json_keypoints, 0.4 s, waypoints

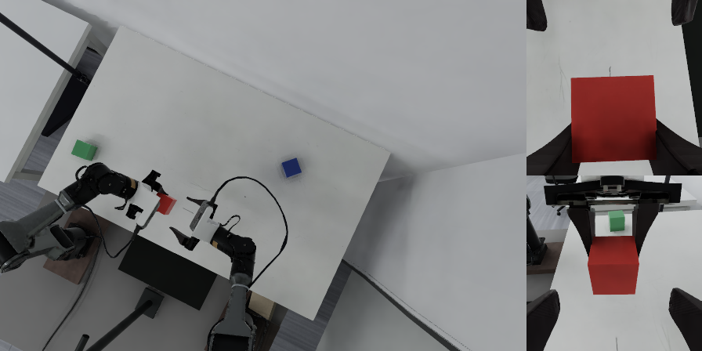R 237 -3 169, 3 93 -37, 100 -5 -3, 89. L 240 85 149, -4 -46 -89, -100 6 1, 44. Camera 368 -199 1325, 6 4 -100, 44 -90 -1
{"right": {"points": [232.8, -114.7, 213.3, 182.3, -0.7, 170.7, 290.9, -5.6, 167.7]}, "left": {"points": [244.5, 140.0, 255.6, 208.4, 86.9, 149.3, 272.0, 83.2, 148.6]}}

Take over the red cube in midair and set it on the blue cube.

{"right": {"points": [234.0, -53.9, 201.3, 185.0, 60.8, 159.0, 293.6, 54.5, 156.0]}, "left": {"points": [244.3, 140.2, 255.5, 213.8, 86.7, 149.2, 266.3, 83.7, 148.7]}}
